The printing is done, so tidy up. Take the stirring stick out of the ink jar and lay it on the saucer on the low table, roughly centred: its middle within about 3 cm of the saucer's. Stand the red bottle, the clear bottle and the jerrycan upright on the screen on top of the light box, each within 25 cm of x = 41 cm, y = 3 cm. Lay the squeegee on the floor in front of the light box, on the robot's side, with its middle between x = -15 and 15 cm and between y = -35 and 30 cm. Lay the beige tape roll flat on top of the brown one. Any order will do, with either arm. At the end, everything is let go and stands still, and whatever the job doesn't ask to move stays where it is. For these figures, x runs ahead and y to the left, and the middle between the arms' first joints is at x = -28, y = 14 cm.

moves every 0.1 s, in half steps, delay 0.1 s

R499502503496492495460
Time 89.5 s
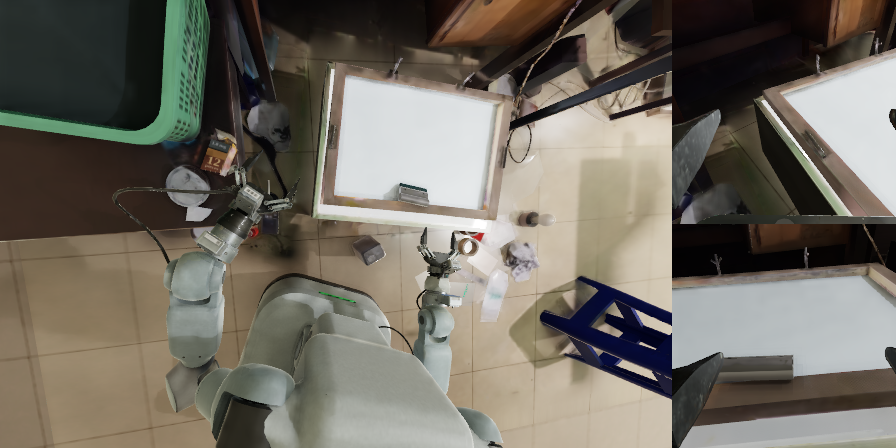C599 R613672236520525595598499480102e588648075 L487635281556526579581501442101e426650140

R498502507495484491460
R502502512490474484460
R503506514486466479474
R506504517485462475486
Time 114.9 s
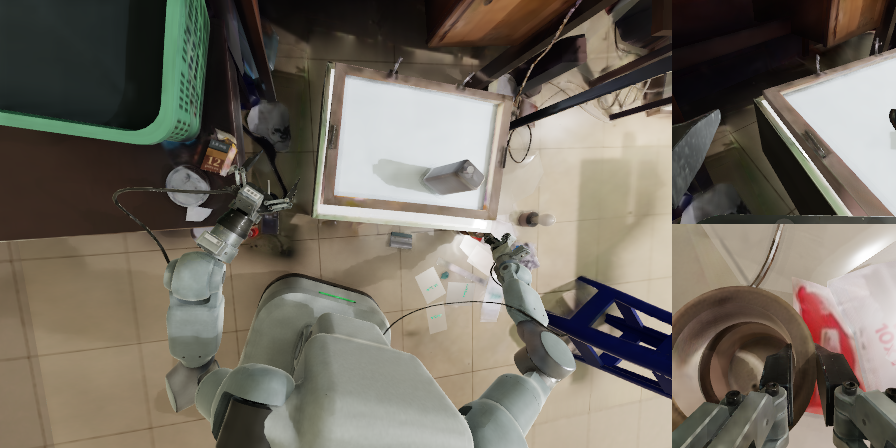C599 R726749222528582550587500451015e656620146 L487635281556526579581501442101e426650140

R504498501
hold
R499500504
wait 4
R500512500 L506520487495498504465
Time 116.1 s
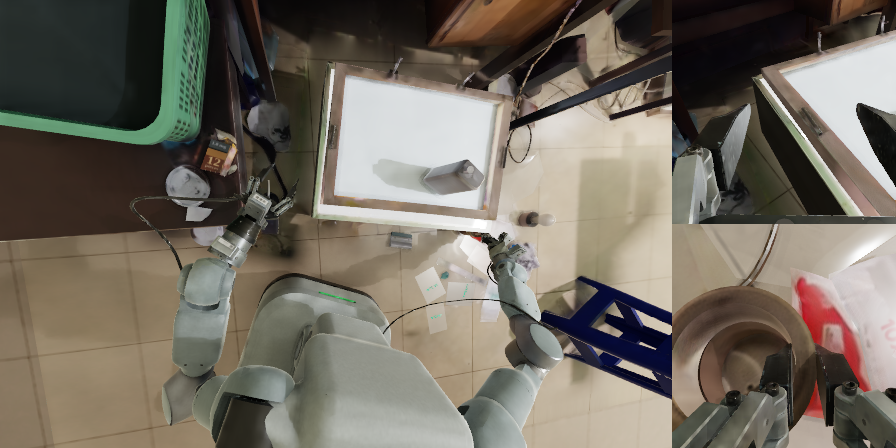C599 R726753223528582550587500451015e653625148 L490645275552534578583501445067e425645133

R506500498499500498520 L540602427477496514500
R495478491500500500517 L542602424476496510500e485460469
R489460481500500500505 L540600427476496510500e476462485
R486434458501500502540 L530606426477494512500
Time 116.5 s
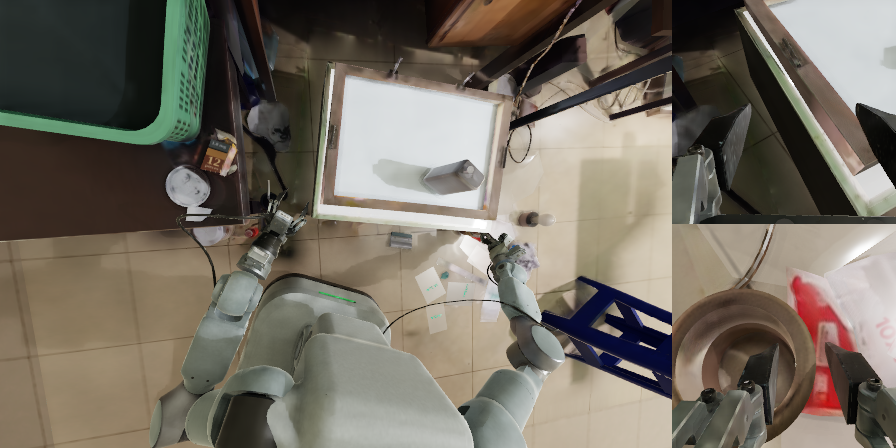C599 R727749220530581549586499449033e656620144 L497669260543554573586501449067e423637125

R474424448501498502540 L521606425478492510500
R491432437501498502540 L502608425481486507500e503470465
R505450435499496504538 L484612429483482506500e502464463
R513470447499498503526 L465616430485480505500
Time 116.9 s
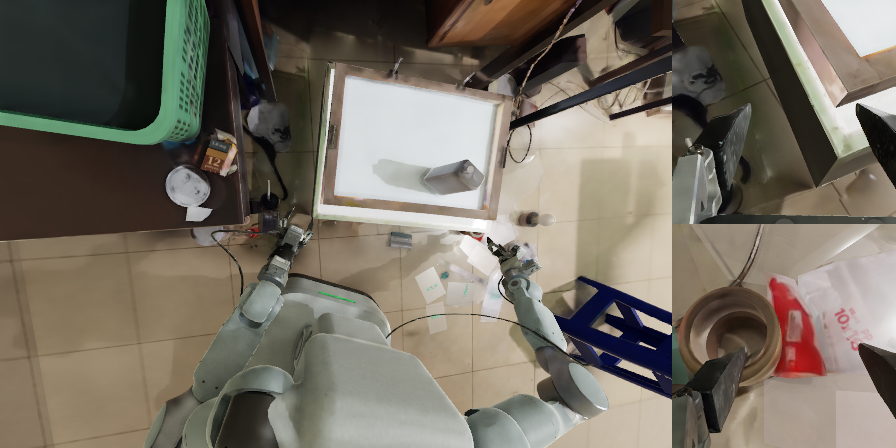C599 R727735208529582550587500450087e661607130 L497690246532565569590501457067e424631118

R523480456500500500514e500488468 L452610434489478504500
R504496480 L435608434491476503500
R503500490 L428602438494474502500
R503498497 L417600438494474502500e509466471
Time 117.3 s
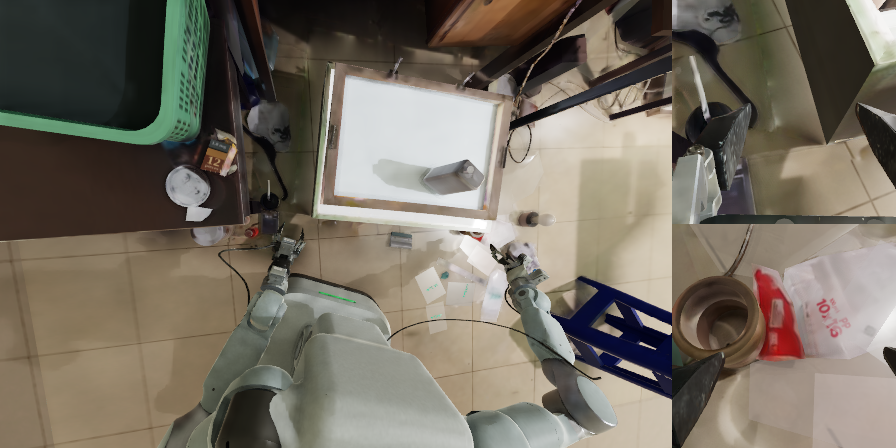C599 R729733203528581551587500451100e661604125 L485709235519567571597500474067e428625109

R503498497 L413596437494476502500e499470484
R502500495 L404586438495480504500
R502500495 L401580439494480502500
R503500497 L395570441496484501500
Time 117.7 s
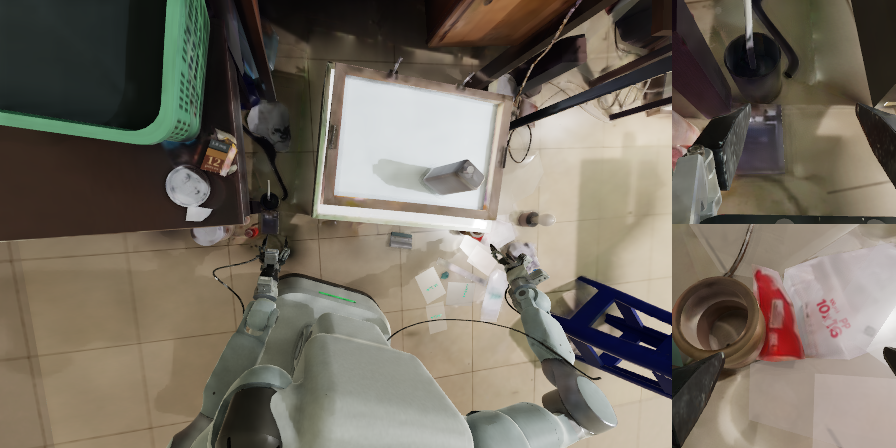C599 R729732203528582551587500451100e661604125 L468726224508569572599500490067e428619105

L391564442497486503500e476472504
L394558445497488503500e470476512
L405552450497490503500
L427538460498492501500
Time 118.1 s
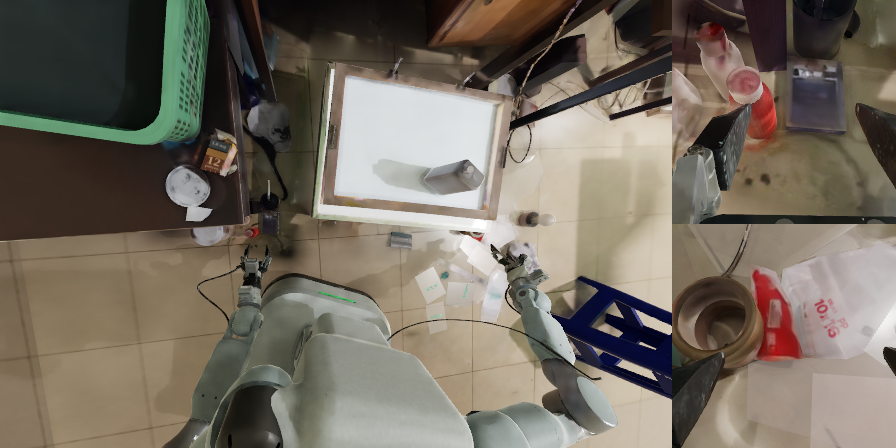C599 R730732202529582550587500450100e661604125 L450735215502569572600500498067e426615105

L448526471
L474514486e488496508
L487506494e488498508
hold
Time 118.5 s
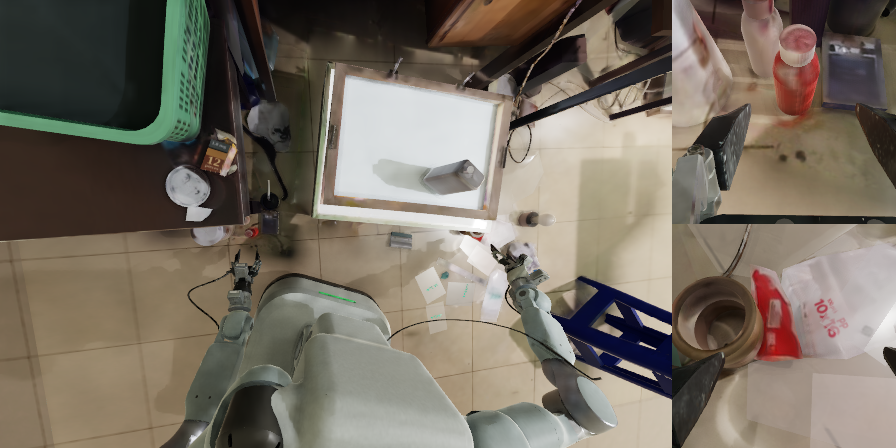C599 R730732202529582550587500450100e661604125 L441740211500569572600500500067e425614105

hold
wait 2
L498516513
L499530528
L498546549
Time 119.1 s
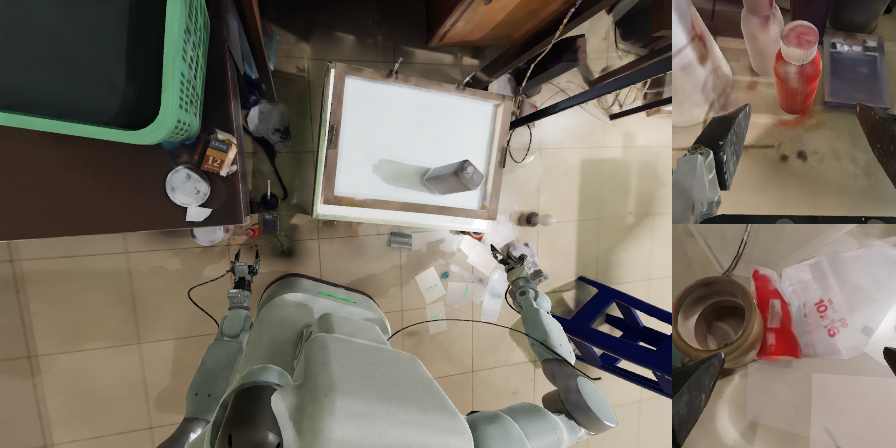C599 R730732202529582550587500450100e661604125 L441742212500570572600500500067e425617107

L497558560
L498558562
L501554557
L500542542
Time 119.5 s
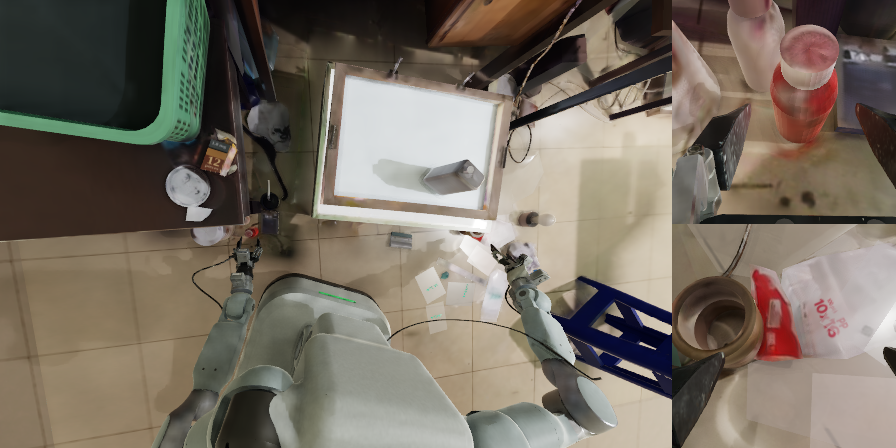C599 R730732202529582550587500450100e661604125 L440752224500569572600500500067e425629114

L500528532
L501514515498498501460
L502504506500498500460
L503500501500500500460
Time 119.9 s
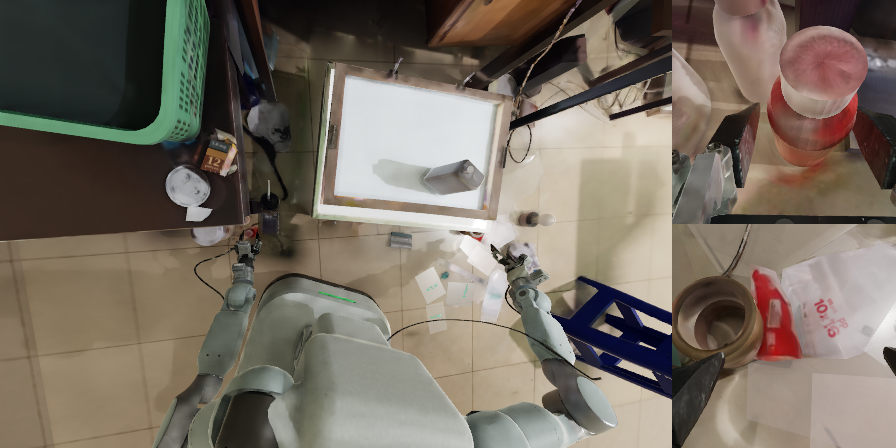C599 R730732202529582550587500450100e661604125 L440757228499570572600501501050e426635118

L503500503500500500460
L503500503500500500460
L503500503500500500460
hold
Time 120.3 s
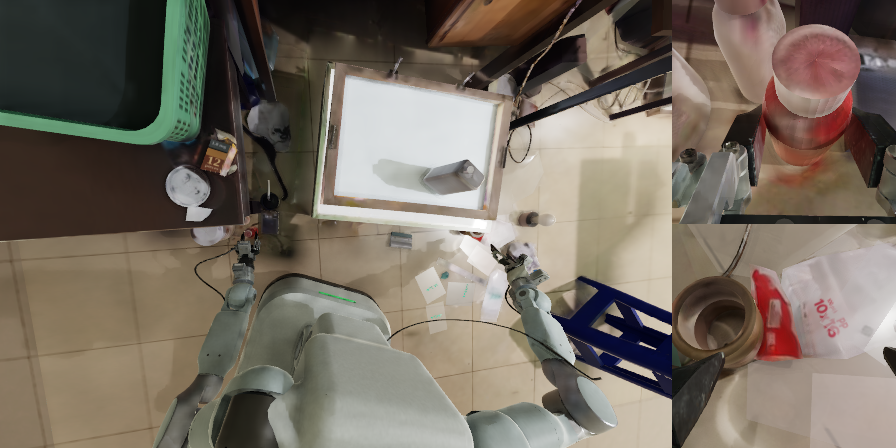C599 R730732202529582550587500450100e661604125 L440757229499570572600501501045e426634118

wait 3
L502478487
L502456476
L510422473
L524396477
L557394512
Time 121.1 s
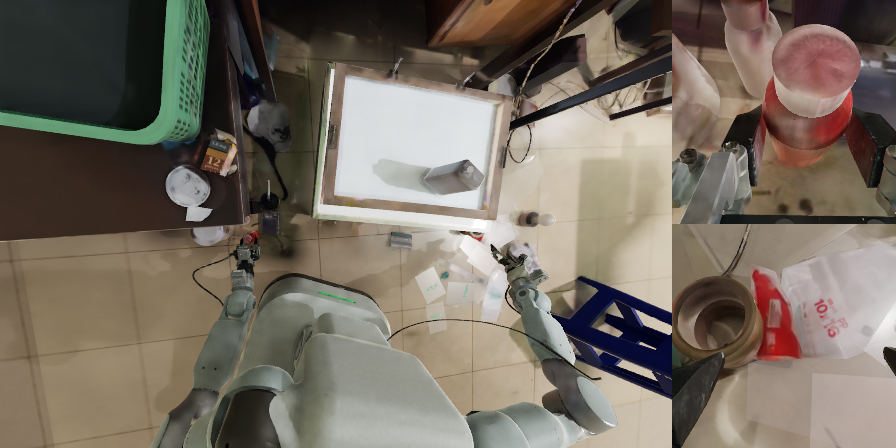C599 R730732202529582550587500450100e661604125 L442747224498571571600501501045e425628113

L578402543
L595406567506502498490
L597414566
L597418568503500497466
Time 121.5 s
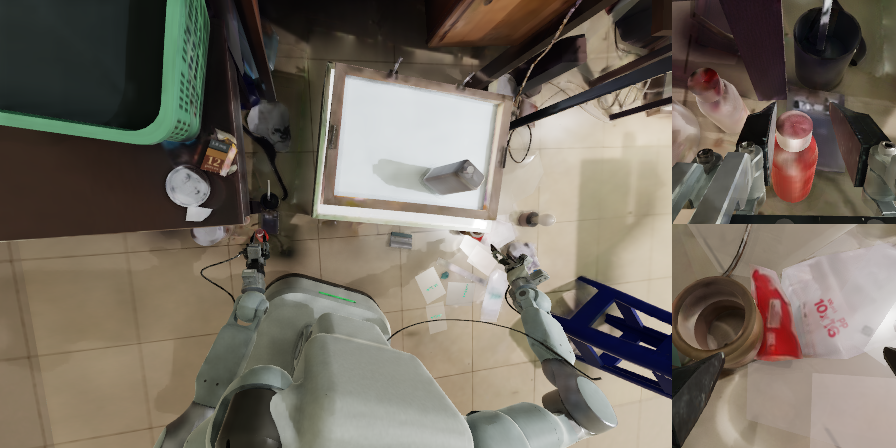C599 R730732202529582550587500450100e661604125 L456730231498571571600502501024e426624111

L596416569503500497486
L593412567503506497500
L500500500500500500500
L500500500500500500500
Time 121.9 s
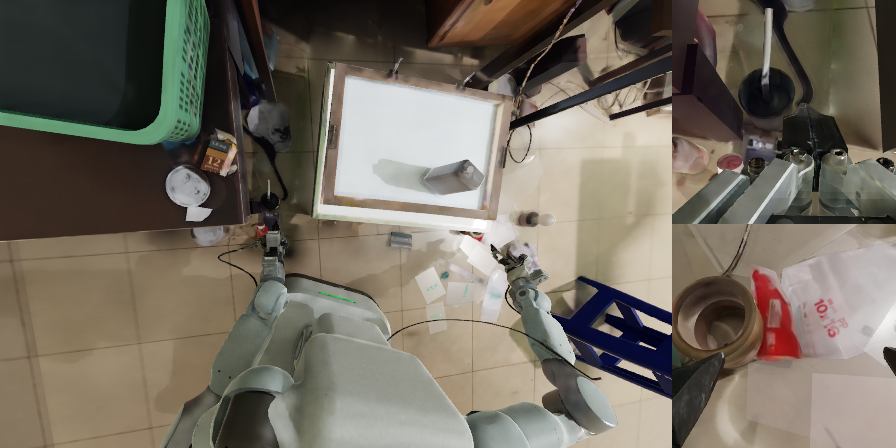C599 R730732202529582550587500450100e661604125 L473715243500569573600499500000e429634114

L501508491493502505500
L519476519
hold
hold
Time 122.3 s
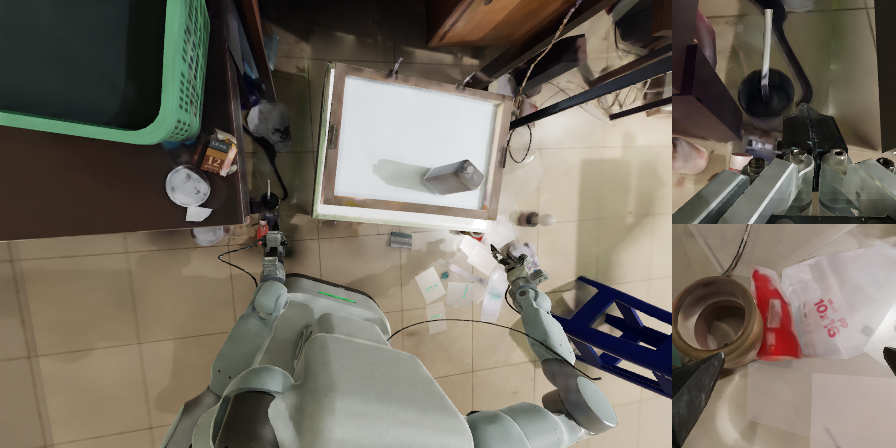C599 R730732202529582550587500450100e661604125 L473716241499571570600502499000e429634114

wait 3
L490514491489498504540
L483526482479498507540
L476536479469496509540e488524534
L468548469460496512534e488536546
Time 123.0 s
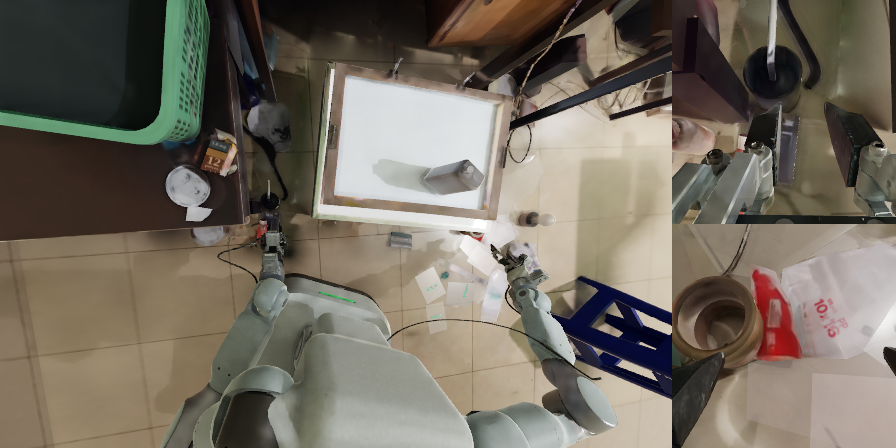C599 R730732202529582550587500450100e661604125 L470721237496579561600505500034e428636117

L462550471457498515522
L460558465454496514511
L460554471458498514500
L460552471459498516500e436500639
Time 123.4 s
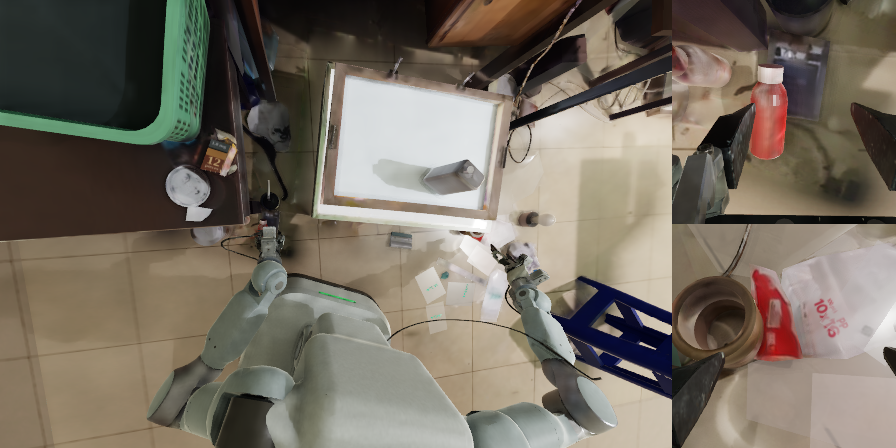C599 R730732202529582550587500450100e661604125 L463733228488594531599513501061e420641135

L471540478470500512500e462500604
L477528493482500508500
L490516491489500504500
L494504502e495498516
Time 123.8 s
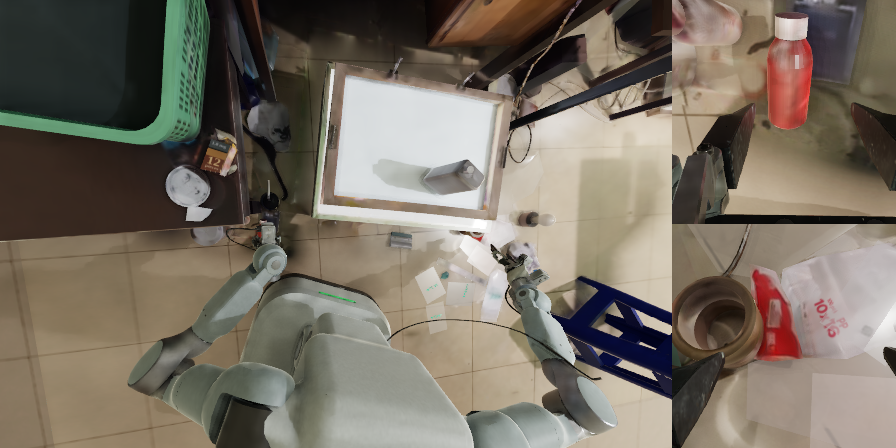C599 R730732202529582550587500450100e661604125 L458740224480597511598520498061e412642153

Le493494511
hold
hold
hold
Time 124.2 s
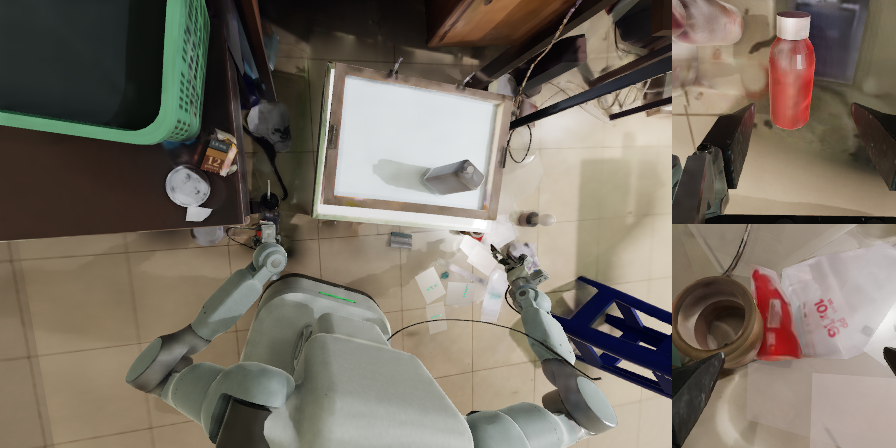C599 R730732202529582550587500450100e661604125 L458740224480597511598520498061e411641155

L492518503503502501500
L486538503
L477562502502504499500e478480539
L472578505502506499500e474480553
L468578507
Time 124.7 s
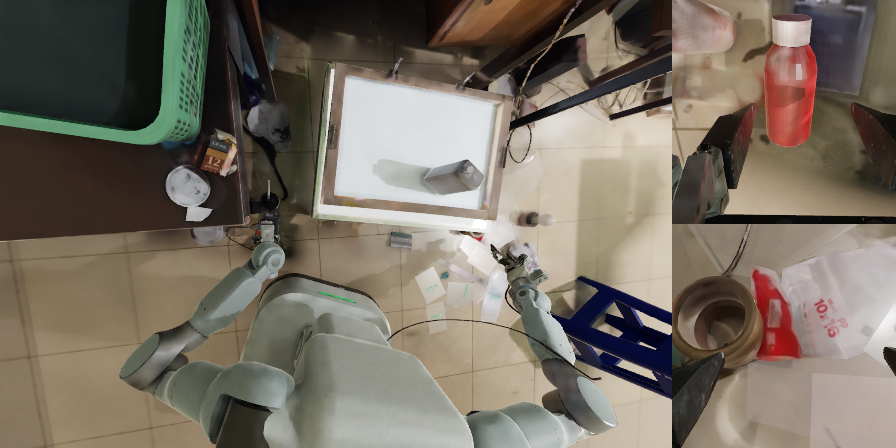C599 R730732202529582550587500450100e661604125 L456749225482597514598519496061e409640158

L478574503
L485554505e500506538
L491538503e494496544
L493518505501502502460
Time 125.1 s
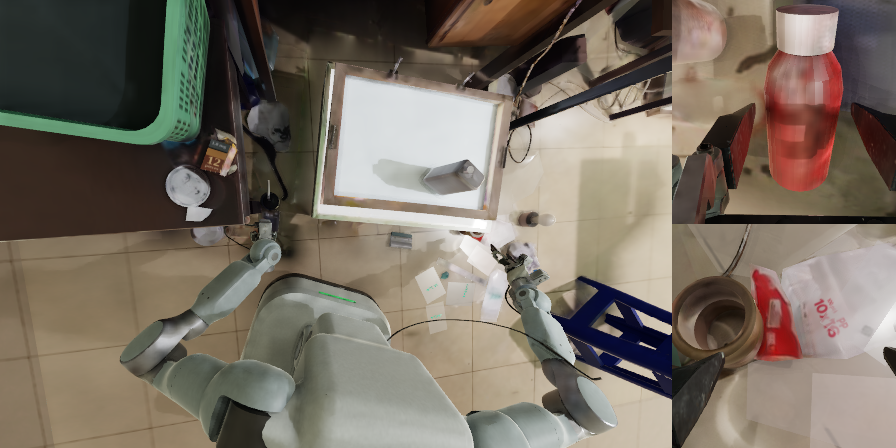C599 R730732202529582550587500450100e661604125 L452763227481597514598520495061e409640165

L498506501500500500460
L500500500500500500460
L501500502500500500460
L501500502500500500460
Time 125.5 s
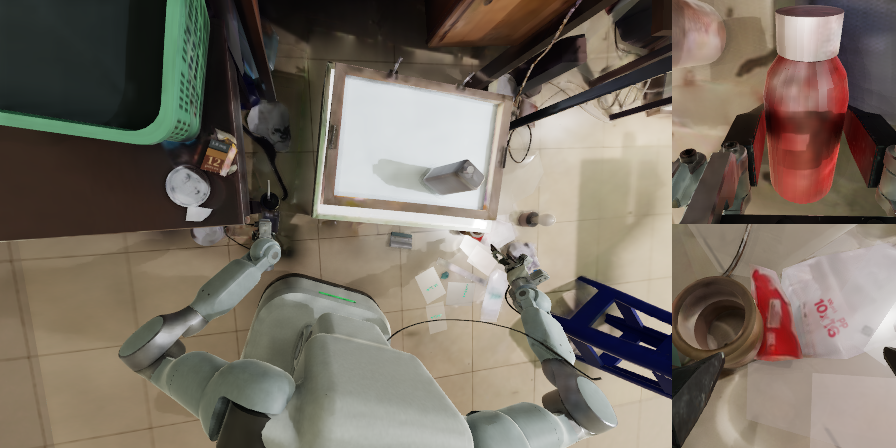C599 R730732202529582550587500450100e661604125 L452764226481597513598520495045e408640167

L501500502500500500460
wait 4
L505476496502502499490
L508454493506504498490
L523420494512508492490
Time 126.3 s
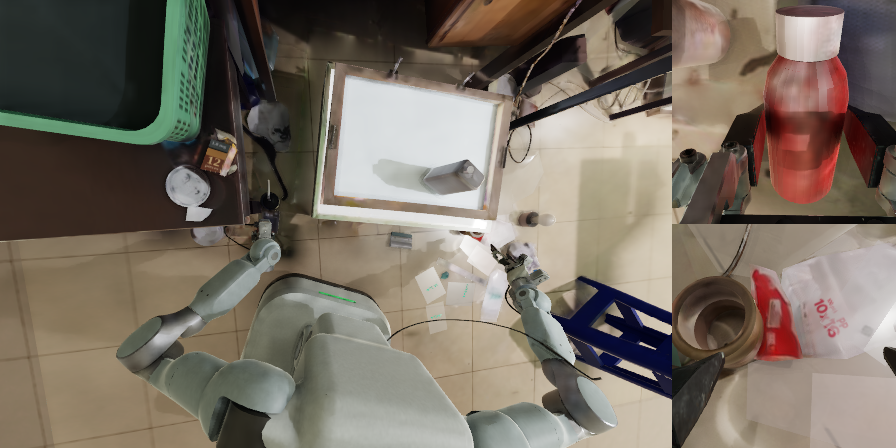C599 R730732202529582550587500450100e661604125 L452761226481597514598520494045e407637168

L532398493515510488490e446414516
L549386508521514486490e448406522
L564386520526520483490
L575392533531522479490
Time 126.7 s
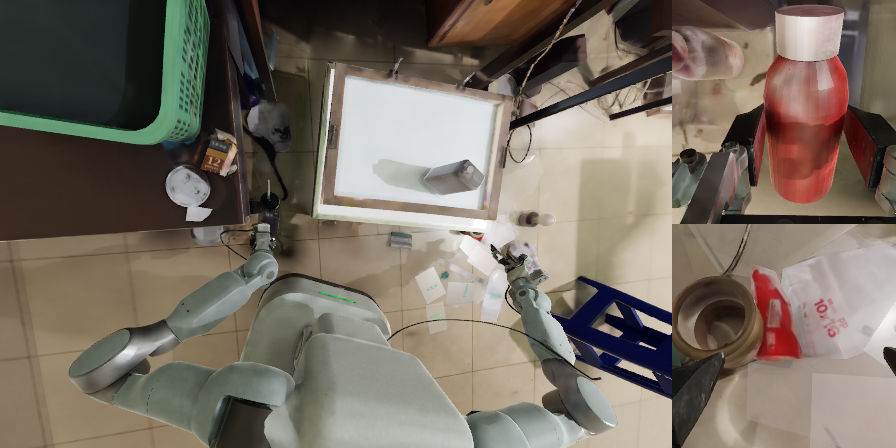C599 R730732202529582550587500450100e661604125 L457741228489595529598514489045e398622170

L572400543533524480490
L575404546533524478490
L573404547533524478490
L573404547533522480490e491450516
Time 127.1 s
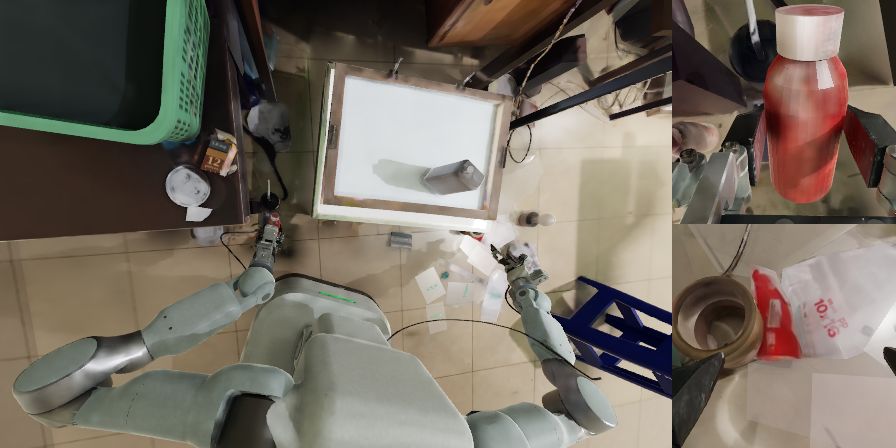C599 R730732202529582550587500450100e661604125 L473718241512583555596503473045e393605176

L573406545531522481490e493462511
L574404542531522479490
L574402544531522481490
L574404538530520481490
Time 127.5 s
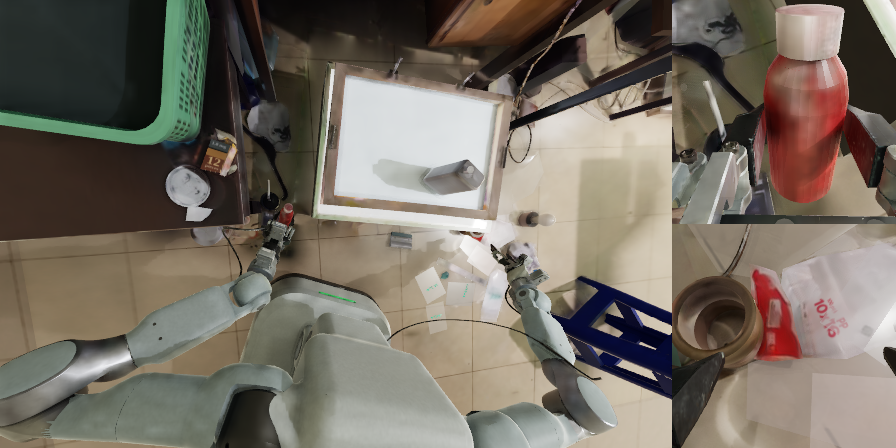C599 R730732202529582550587500450100e661604125 L486700250530567568592499461045e391598180

L577402539530520481490
L582410542528518484490e502526489
L587414548526518485490e505556473
L595430556524514483490
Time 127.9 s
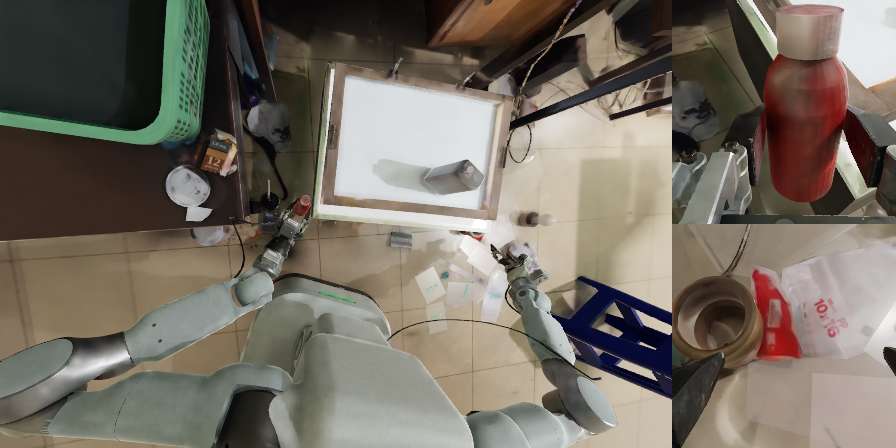C599 R730732202529582550587500450100e661604125 L504680259549546574584498446045e393604181

L599444567523512486490
L603472572515510488490
L603484579514506491490
L603498579513506494490
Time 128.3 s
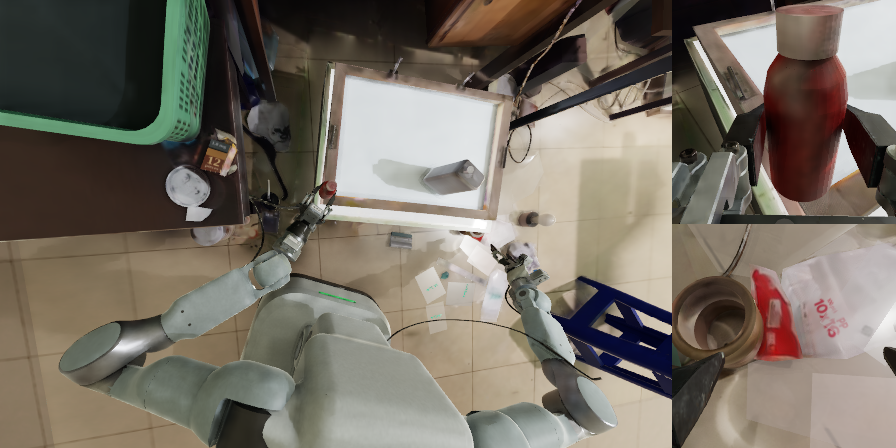C599 R730732202529582550587500450100e661604125 L522674271556534575580498441045e400625177

L603504579511506494490
L601508579509504495490e602606539
L603508577509504495490e605592542
L601510577508504493490
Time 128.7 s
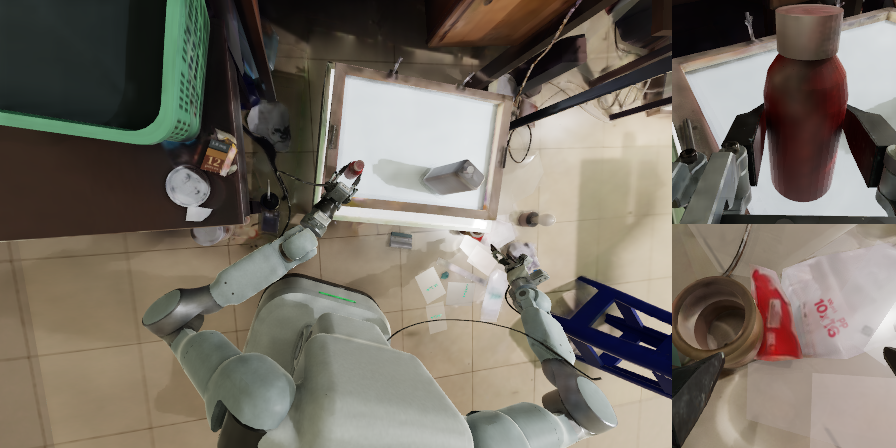C599 R730732202529582550587500450100e661604125 L544675287561526575578500437045e420649184

L599512578509504495490
L596520575508504497490
L594528571507506495490
L556558546506502498490
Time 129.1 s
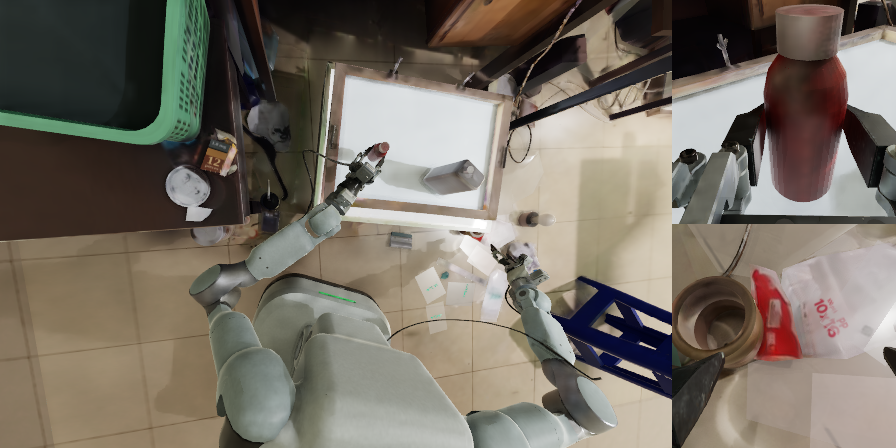C599 R730732202529582550587500450100e661604125 L564678302564520574576500435045e439661194

L518586521e542520494
L503580501e524516483
L499552498
L500520500
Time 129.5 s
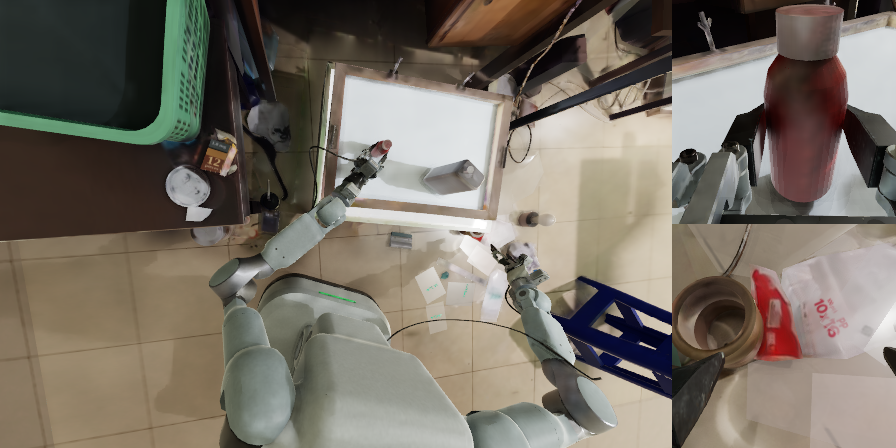C599 R730732202529582550587500450100e661604125 L569692306564518575576501435045e449664196

L501506497
L503504497
L503504497
L503504497
L502504495
L501504497
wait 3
L499502498500502500526
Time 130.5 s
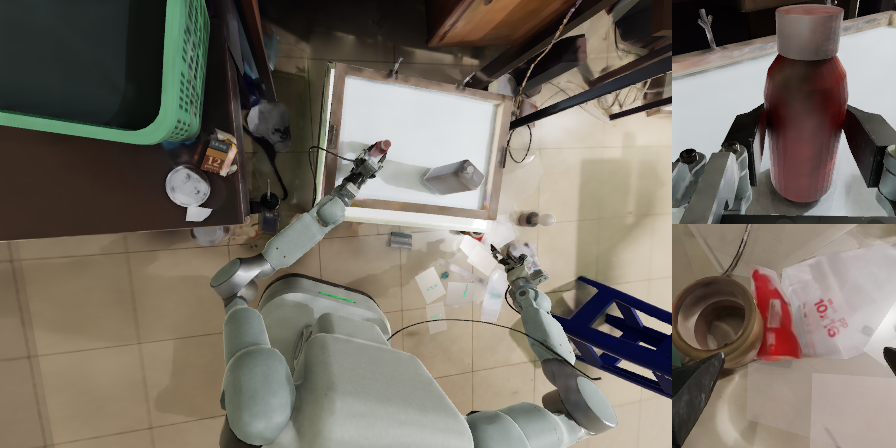C599 R730732202529582550587500450100e661604125 L569692306564518575576501435045e449664196

L499502498500502500526
L498502501500500500523
L499496503500500500507
L499496503
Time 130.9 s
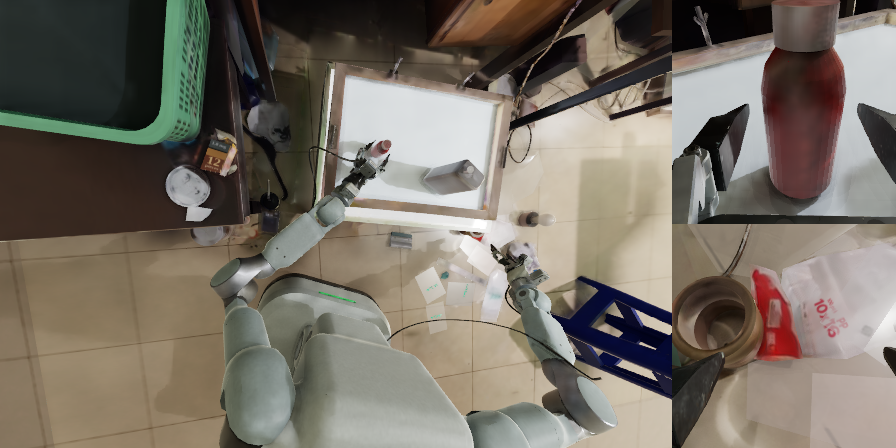C599 R730732202529582550587500450100e661604125 L570693306565518574575501434069e449664196

L499496503
L500496500
L500496500
L485488482
L469482464
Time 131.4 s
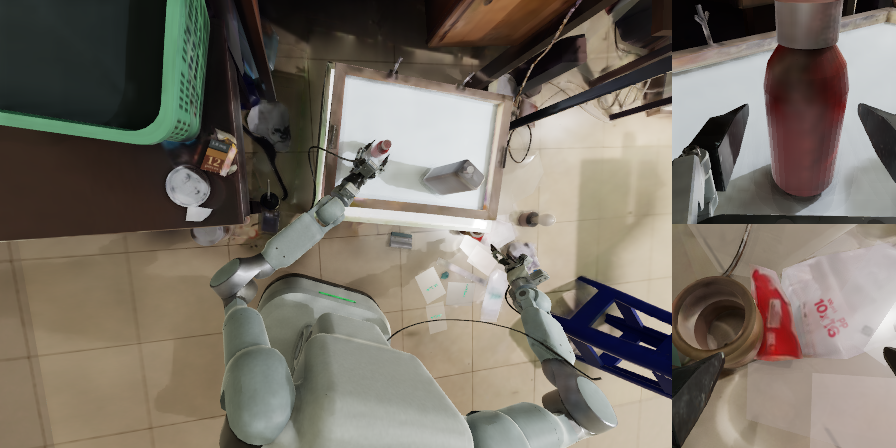C599 R730732202529582550587500450100e661604125 L569693305565518574575501434069e447664195

L443480439496498501500
L427474424494496502500
L416476415489494506486
L407482414484492508486
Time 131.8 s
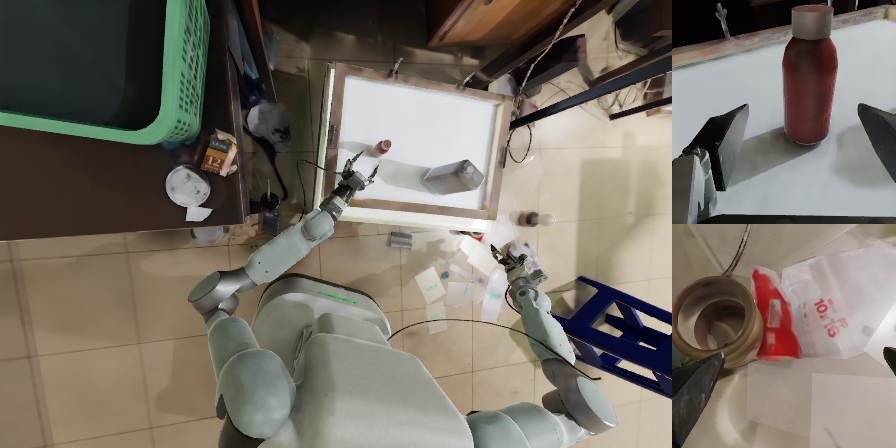C599 R730732202529582550587500450100e661604125 L555690294562523575577501436068e434660187

L402484418482490510490e423456423
L399492421479488514500e431452422
L397494423477486512500
L396492426477486514500
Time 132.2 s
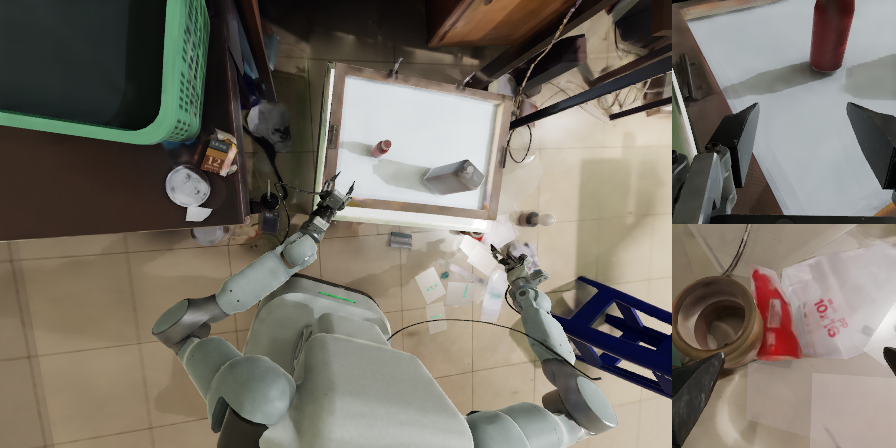C599 R730732202529582550587500450100e661604125 L534689278553539575582499443056e418649173

L395494424477486514500
L397496423479486514500
L396510426481482511500e458428432
L397522428481478511500e470436426
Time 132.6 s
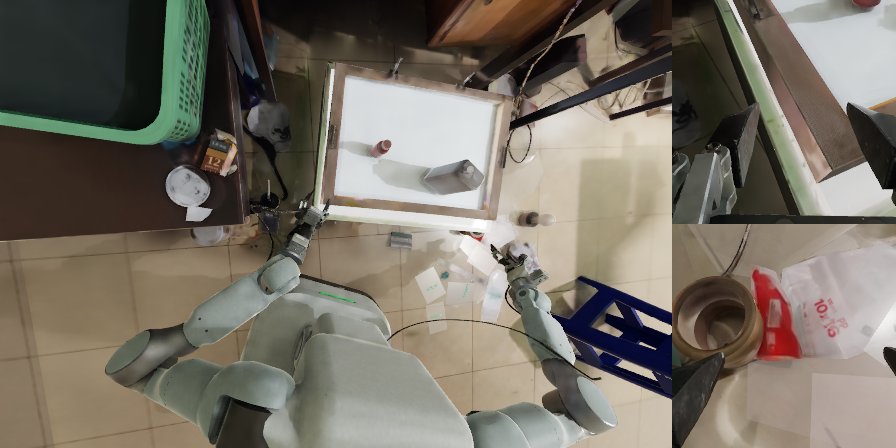C599 R730732202529582550587500450100e661604125 L509690261538558573589499454056e405633159

L397542430482472510500
L403552432486468507500
L407570433487462505500
L411580440491460503500
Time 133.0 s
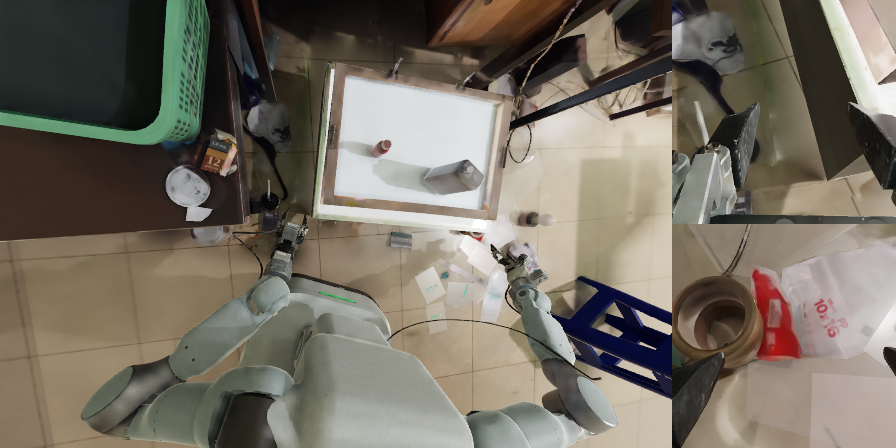C599 R730732202529582550587500450100e661604125 L491698249520566572596500473056e403625146

L416596440492458503500
L415602443494456502500e558526417
L413600443494456502500e562526422
L403596447494456502500
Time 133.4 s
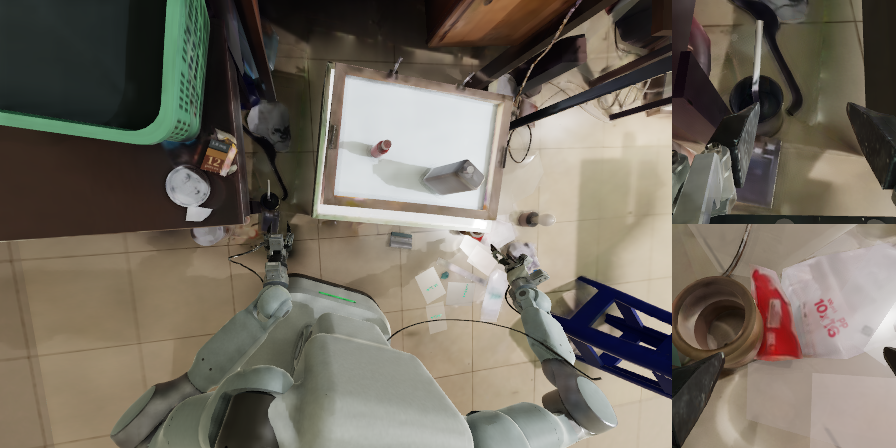C599 R730732202529582550587500450100e661604125 L474715239497568573600499504056e412628130

L400588454496456501500
L392582457497456503500
L395570464497462503500
L398560469499464503500
